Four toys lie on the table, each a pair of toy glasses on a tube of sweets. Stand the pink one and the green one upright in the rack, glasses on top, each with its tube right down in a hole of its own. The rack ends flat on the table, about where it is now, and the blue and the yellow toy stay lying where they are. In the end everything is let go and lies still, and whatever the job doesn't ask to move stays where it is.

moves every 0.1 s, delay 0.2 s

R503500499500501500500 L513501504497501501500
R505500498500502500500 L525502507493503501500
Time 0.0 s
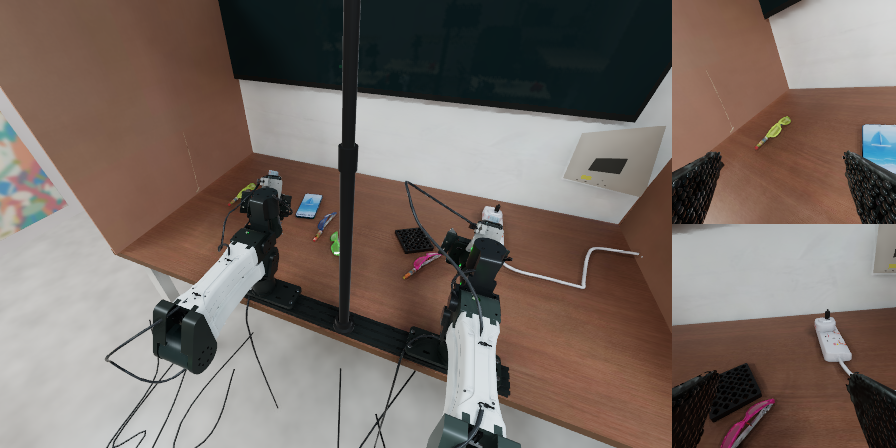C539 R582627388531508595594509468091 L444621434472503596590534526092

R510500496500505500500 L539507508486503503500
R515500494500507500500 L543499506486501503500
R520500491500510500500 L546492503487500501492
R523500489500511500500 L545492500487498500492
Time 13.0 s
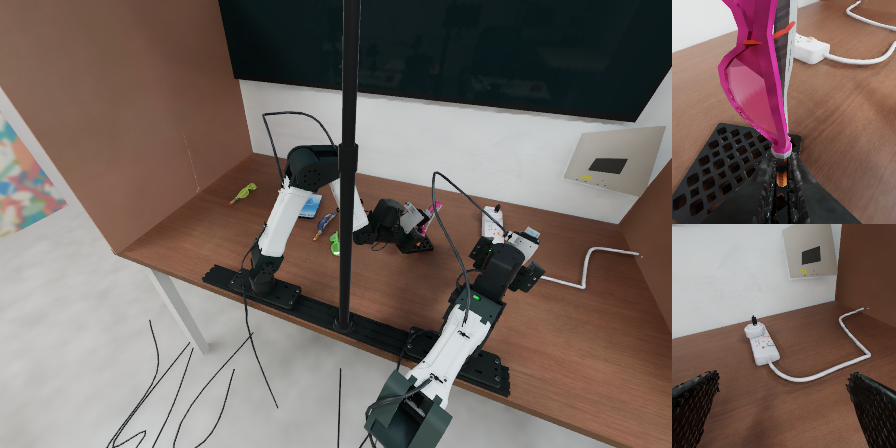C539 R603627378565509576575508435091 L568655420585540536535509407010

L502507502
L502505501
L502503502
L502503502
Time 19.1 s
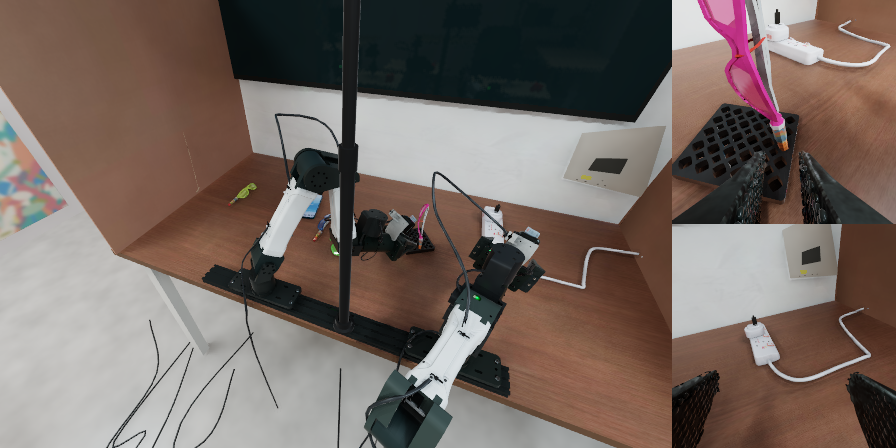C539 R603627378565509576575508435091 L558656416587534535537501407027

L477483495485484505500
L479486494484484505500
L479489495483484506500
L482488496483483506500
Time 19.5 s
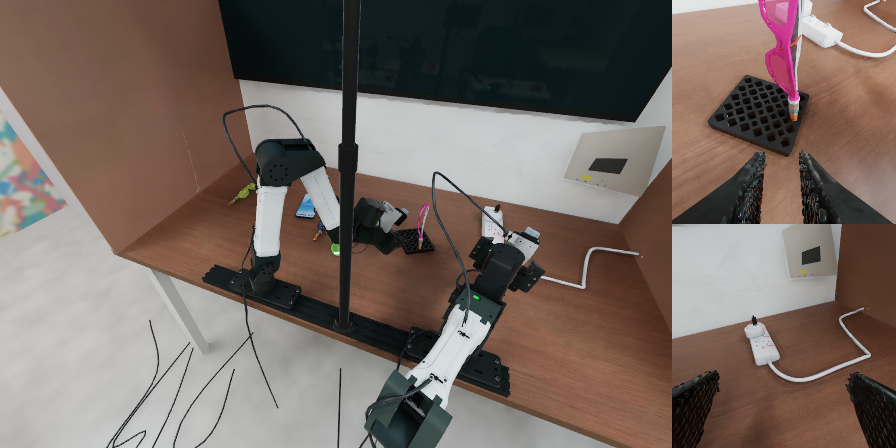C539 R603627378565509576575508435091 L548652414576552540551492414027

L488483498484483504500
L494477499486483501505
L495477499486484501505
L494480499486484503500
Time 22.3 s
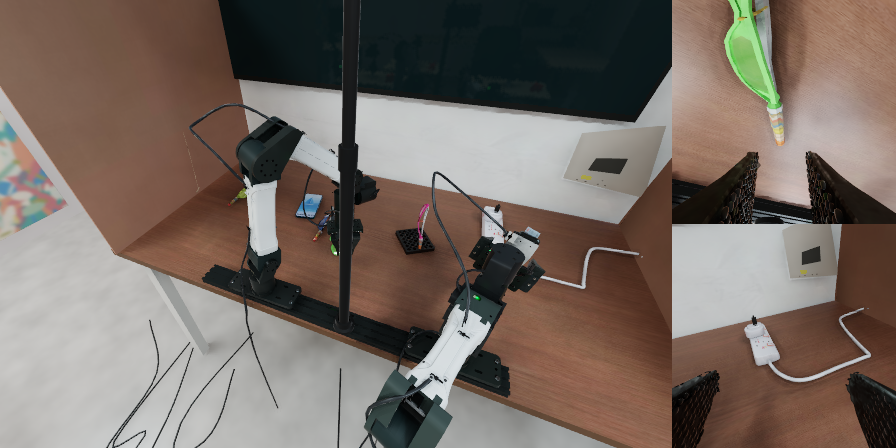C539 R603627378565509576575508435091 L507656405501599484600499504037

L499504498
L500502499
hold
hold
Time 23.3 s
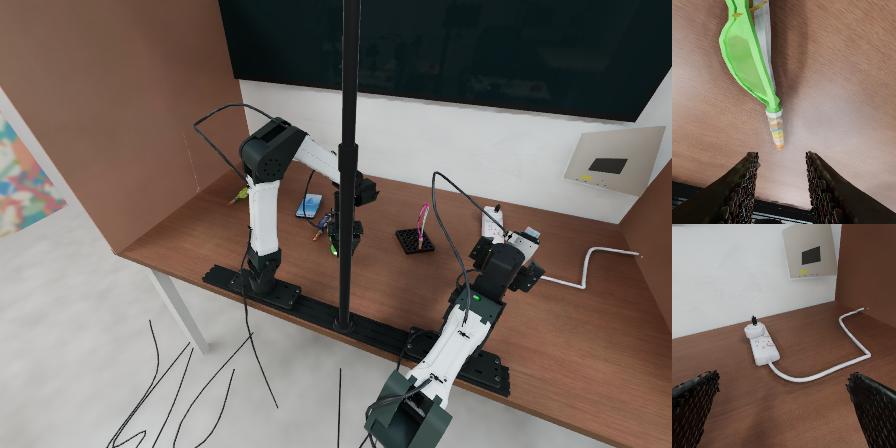C539 R603627378565509576575508435091 L506659406502598482600500508037

L498509501500497501495
L498510501500497501500
L497510501500497501500
L497507501
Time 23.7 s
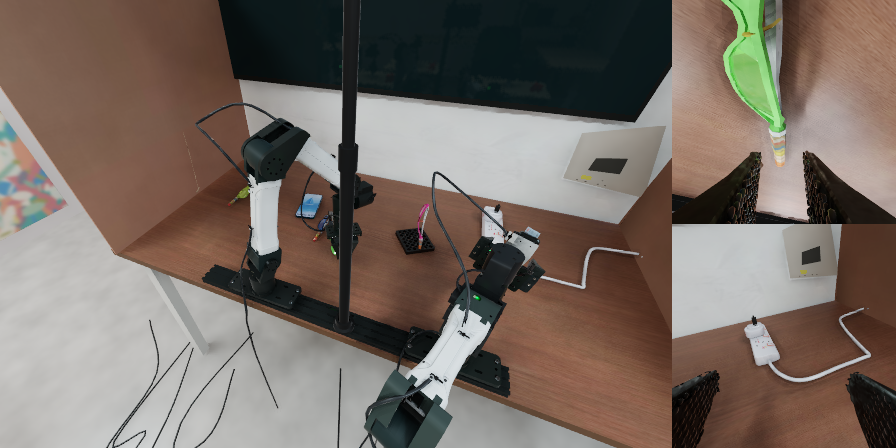C539 R603627378565509576575508435091 L506662407502598482599500511033

L498507501500498501495
L499508500500499501495
L498508500
L498505500
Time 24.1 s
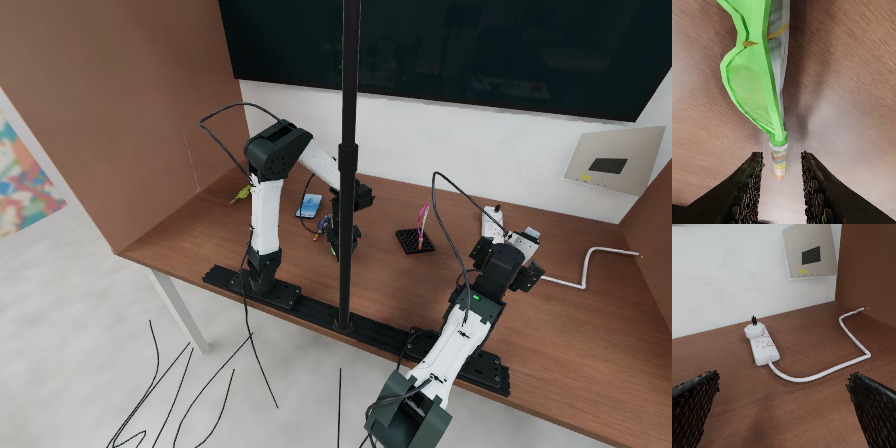C539 R603627378565509576575508435091 L506664407502598483599500513029

L498502500
hold
hold
hold
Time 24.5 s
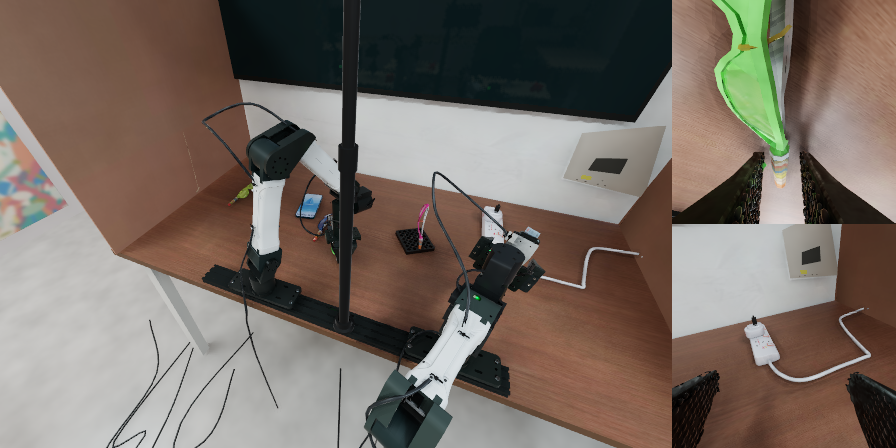C539 R603627378565509576575508435091 L506666407502598482599501513029

L499501501500500500472
L499501501500500500472
L499500500500500500491
L499500499500500500491
L499500500500501500491
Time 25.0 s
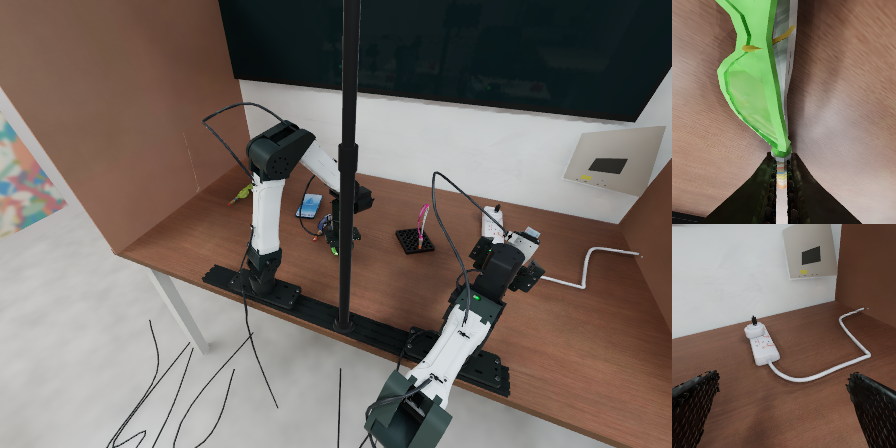C539 R603627378565509576575508435091 L505666407502598482599501513010

L500488501501502500491
L501476502503503499491
L506464508510507496491
L517455518517511491491
L522455524522515490491
L523459525523517491491
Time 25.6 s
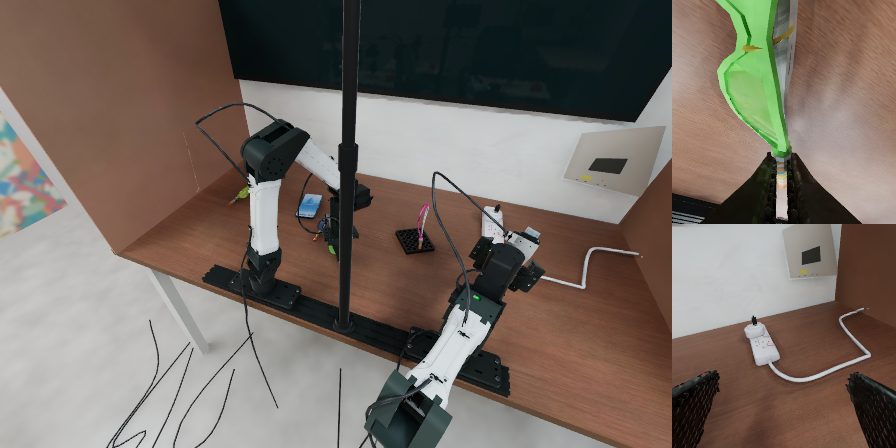C539 R603627378565509576575508435091 L504659407503599485599499511010

L522465525523518492491
L522468527524518492491
L524470529525518492491
L524470529525518492491
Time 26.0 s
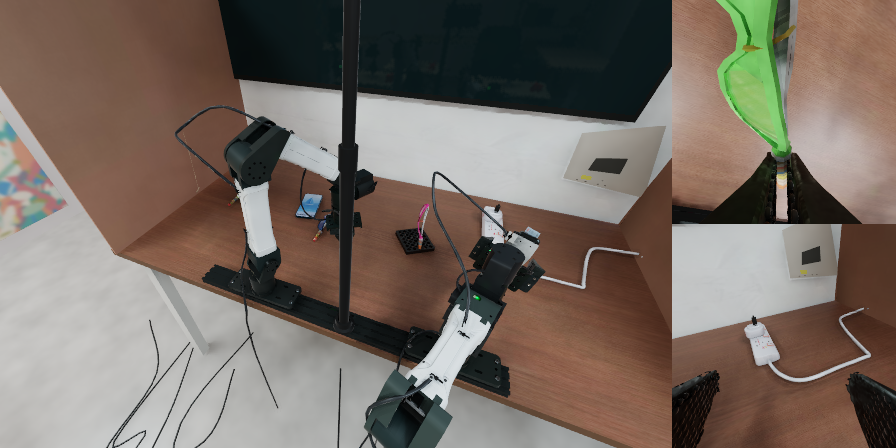C539 R603627378565509576575508435091 L509652412510599503599490495010

L524473528524518493491
L523475526524518493491
L521478524524519494491
L518481521523519495491
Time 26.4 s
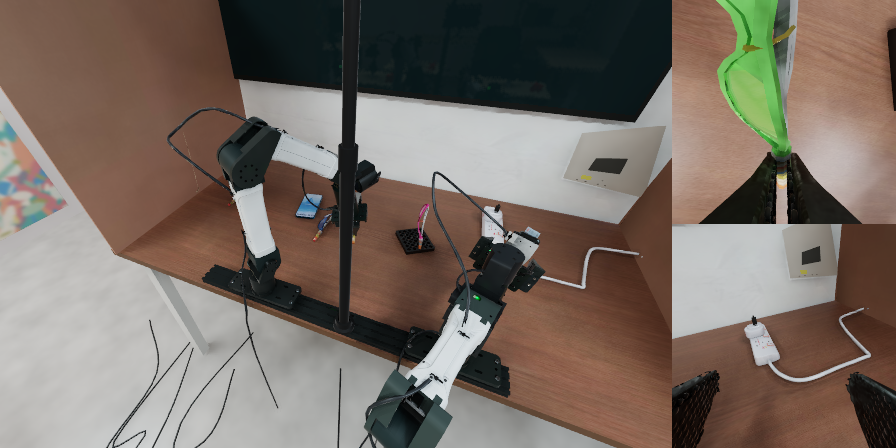C539 R603627378565509576575508435091 L516647421522595522596483477010

L516486519523518497491
L516487518522518497491
L516488517522518497491
L517488517522518497491
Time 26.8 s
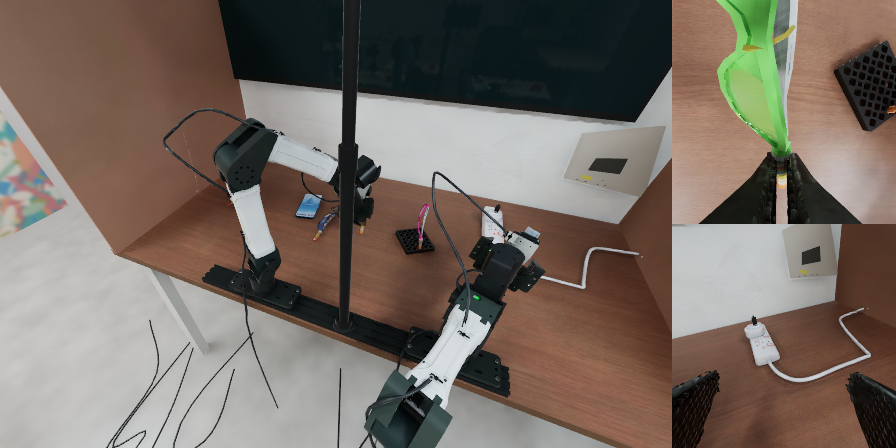C539 R603627378565509576575508435091 L523644428535586538589482458010

L517489518523517497491
L518491518522517498491
L518496517521517499491
L518501517521516500491
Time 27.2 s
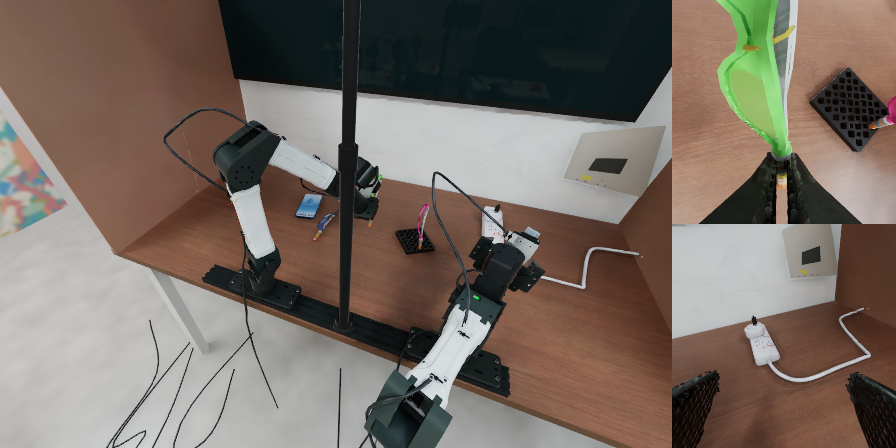C539 R603627378565509576575508435091 L530641434551571549579485440010

L519505516520516500491
L521506515519517499491
L524508514519517499491
L528511512519518499491
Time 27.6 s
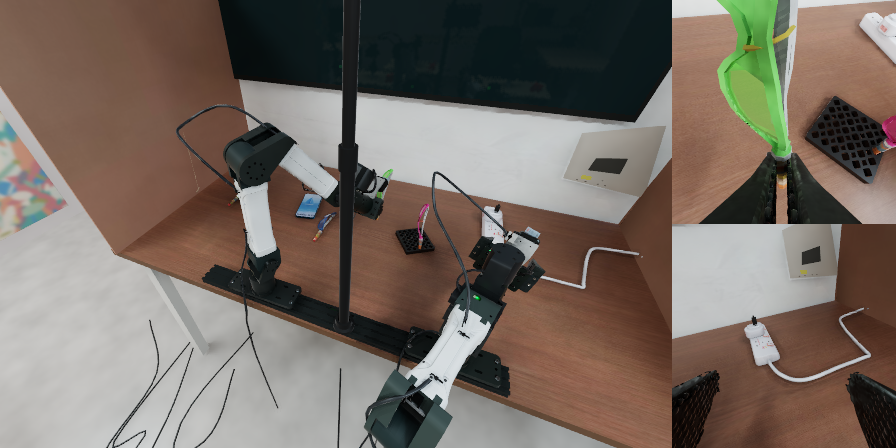C539 R603627378565509576575508435091 L537642442562555556569496428010

L533516505517517500491
L535520501516516500491
L534519494511511501491
L533514489507508501491
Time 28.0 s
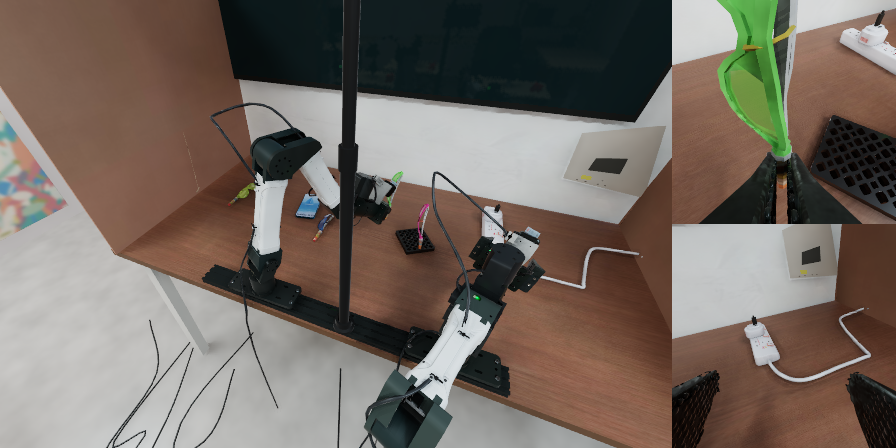C539 R603627378565509576575508435091 L546648447572542556559508419010

L532502487505506498491
L527494491505503497491
L519491497504501497491
L515488500504500497491
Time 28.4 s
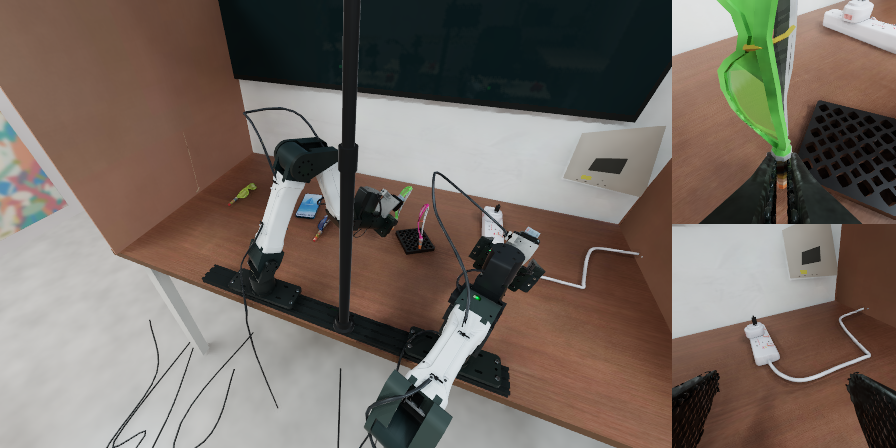C539 R603627378565509576575508435091 L551656442574543551552511415010

L514485503504500497491
L514485503504500497491
L514485502504500497491
L513486502504500497491
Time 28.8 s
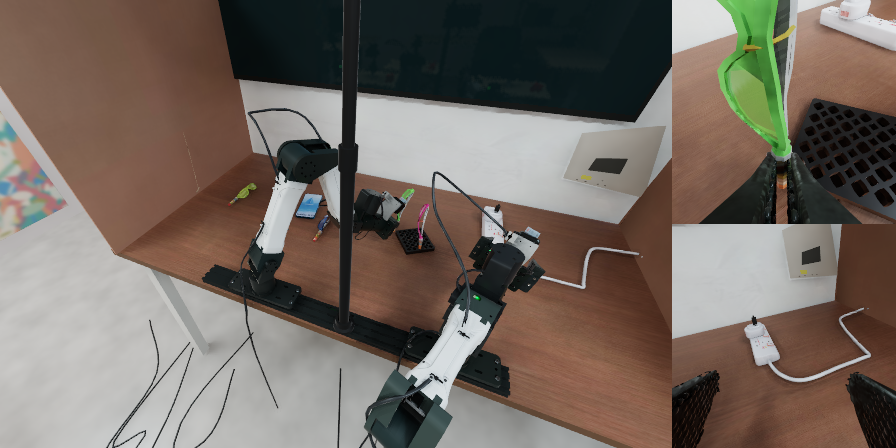C539 R603627378565509576575508435091 L552656442574542552552512416010

L510490501503501497491
L505494502
L503497501
hold
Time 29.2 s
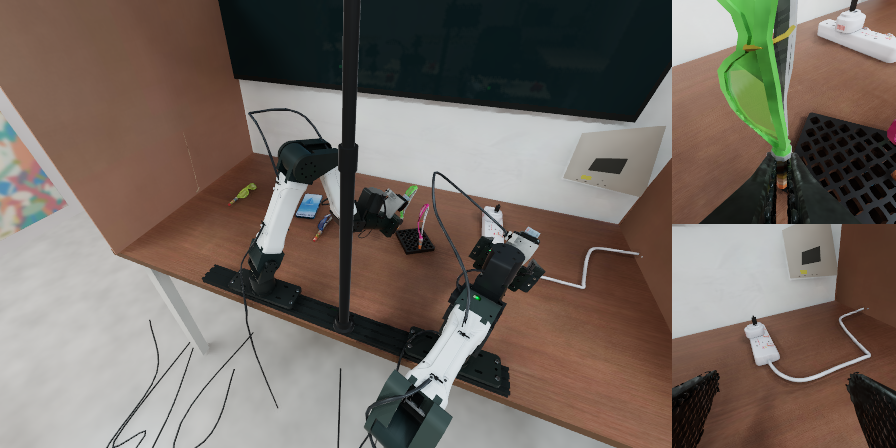C539 R603627378565509576575508435091 L555653442576539553552512416010

hold
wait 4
L502502497
L503503494
L502504494499501501491
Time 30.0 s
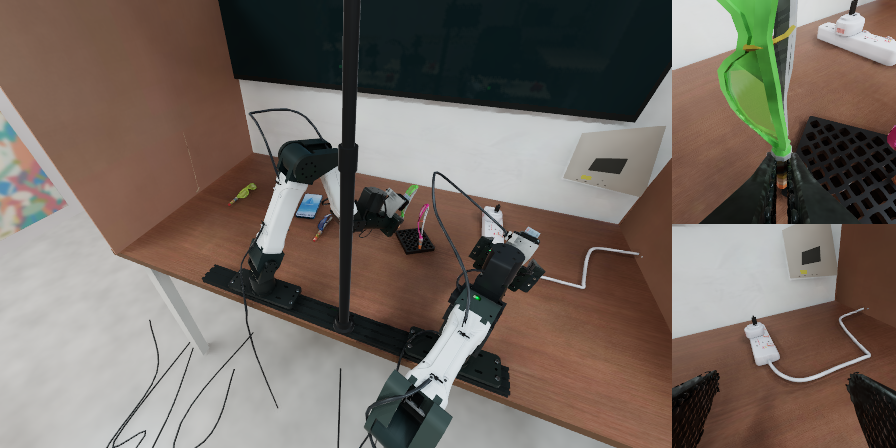C539 R603627378565509576575508435091 L556653442576538553552513416010

L501505495
L500507497
L500509497
L499509498
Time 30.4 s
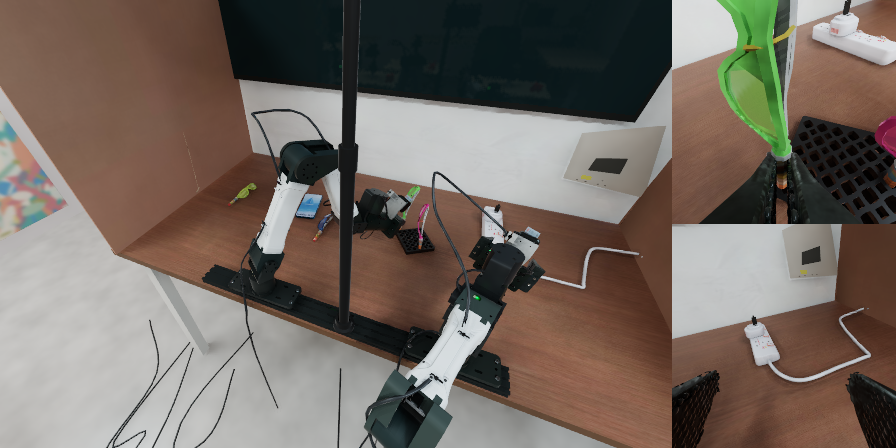C539 R603627378565509576575508435091 L557654440576539552551513415010

L499505500
L498503500
L498501500
L498501500
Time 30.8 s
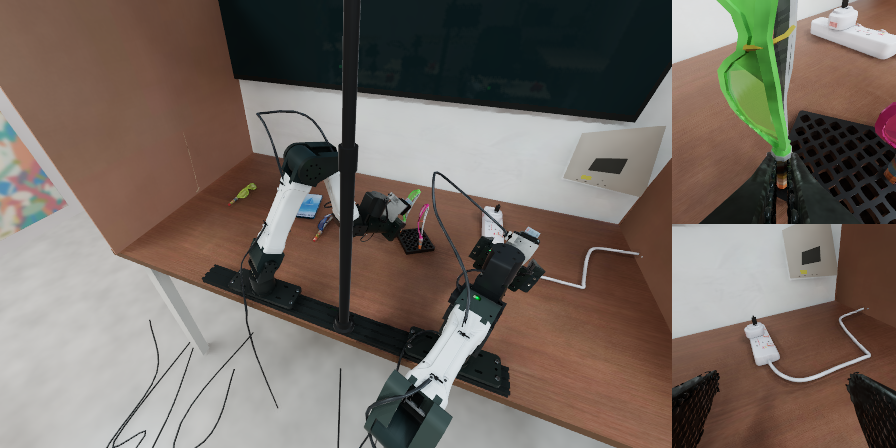C539 R603627378565509576575508435091 L557656440576539551551513415010

hold
hold
hold
hold
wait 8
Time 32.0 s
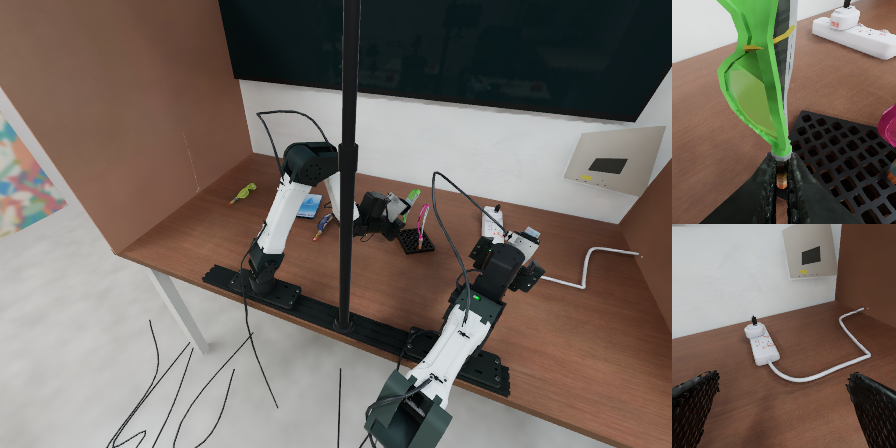C539 R603627378565509576575508435091 L556656440576539552551513415010

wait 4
L500503500
L501504501
L501504501
L501505501
L502505501
L502505501
L503505502500501500491
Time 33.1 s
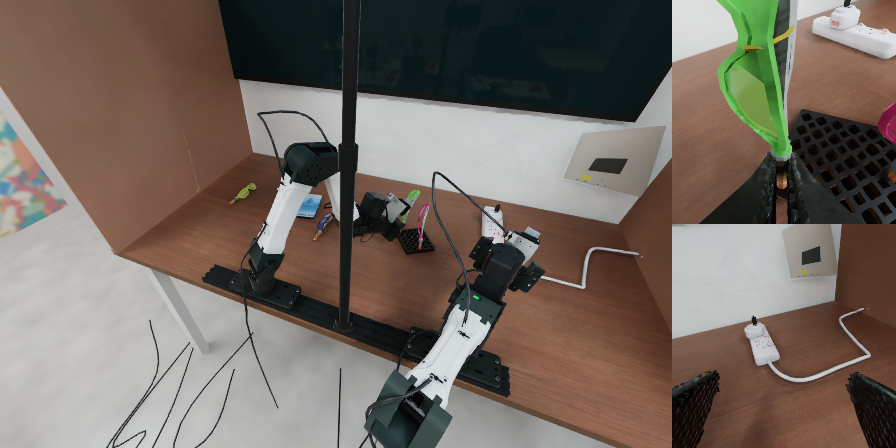C539 R603627378565509576575508435091 L556657440576539552551513415010

L503504502
L503506501
L502508501500501499491
L501510501500501498491
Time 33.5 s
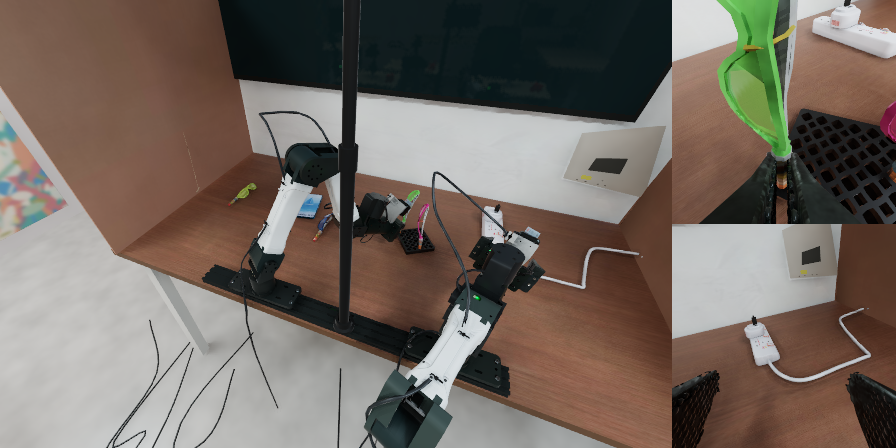C539 R603627378565509576575508435091 L557657440576539552551513415010

L500512501499501498491
L498511501498501497491
L496511501497500497491
L496511500497501496491
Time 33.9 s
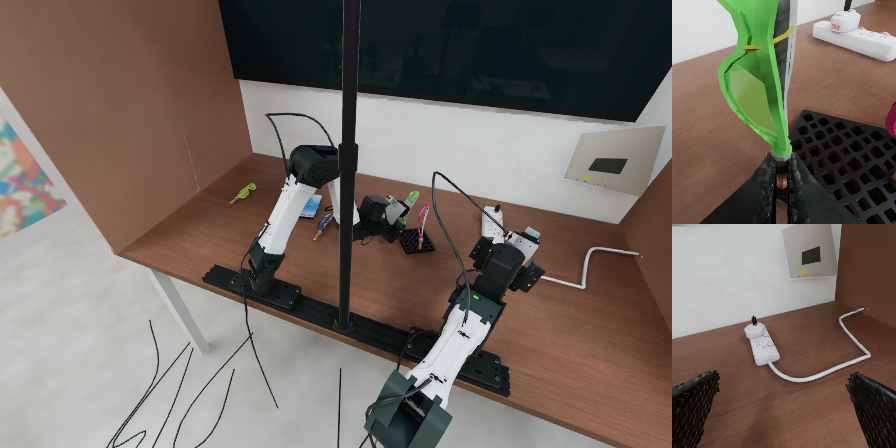C539 R603627378565509576575508435091 L557658440578534553552512416010

L496510500497501496491
L496510500497501496491
L496509501497501496491
L496507501498501497491
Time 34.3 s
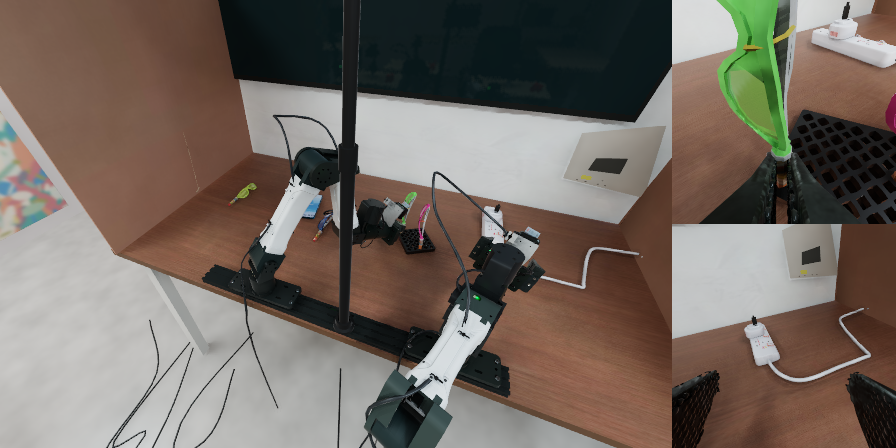C539 R603627378565509576575508435091 L557659440579530553553509416010

L495507502498501497491
L495504502
L496504502
L497503503
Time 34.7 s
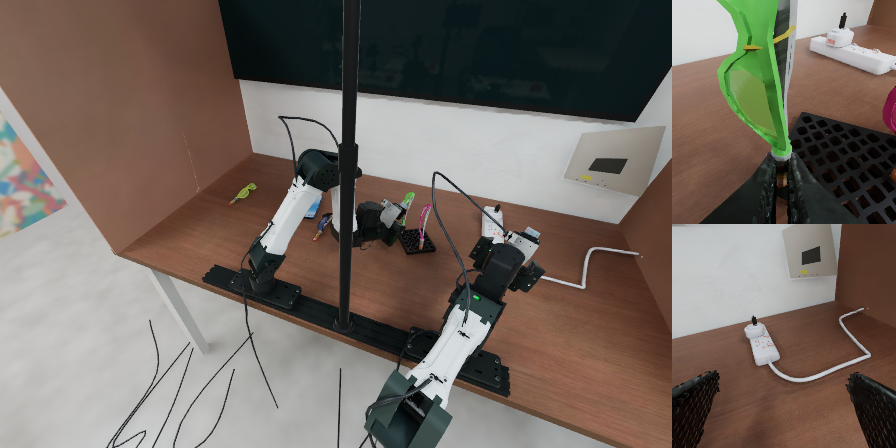C539 R603627378565509576575508435091 L557659439581527553553506415010

L497503503
L497503503
L497503503
L497503503
L498503503
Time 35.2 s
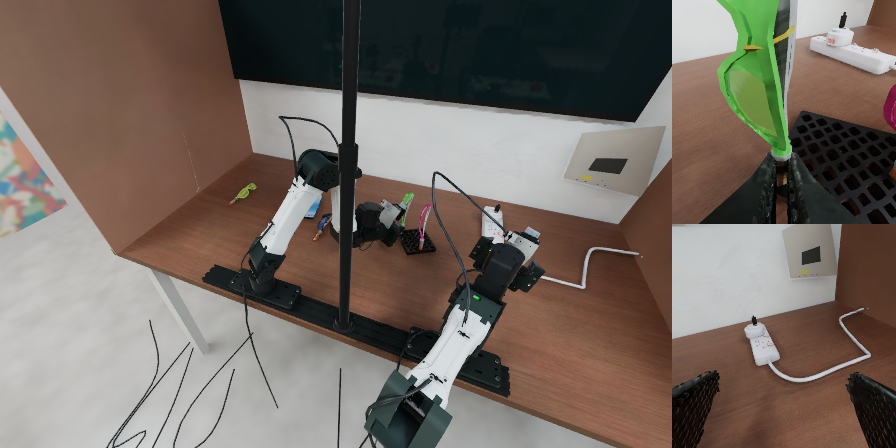C539 R603627378565509576575508435091 L557660439581527552553505415010

L498502502
L499502500
L499502500
L499502500
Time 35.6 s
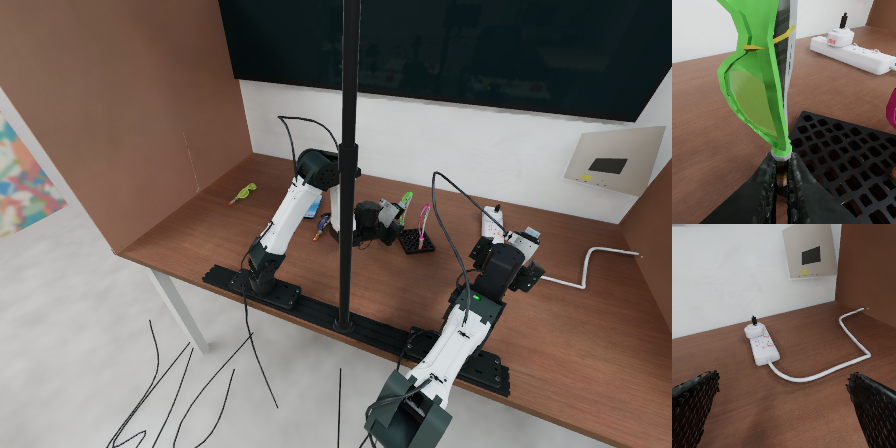C539 R603627378565509576575508435091 L556660440581527552552505415010

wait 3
L500500500500500500514
L500498501
L500498501500500500516
L500497500500500500506
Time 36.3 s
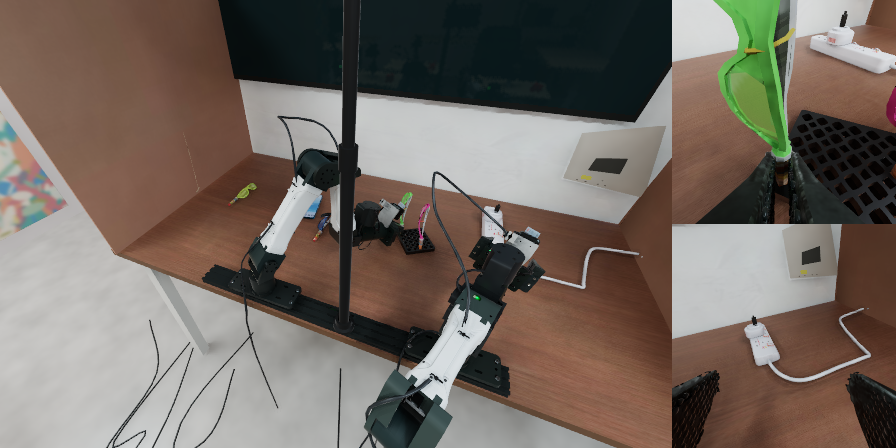C539 R603627378565509576575508435091 L556660440581528551552505415022

L501496500
L501496500
L502495500
L502495500
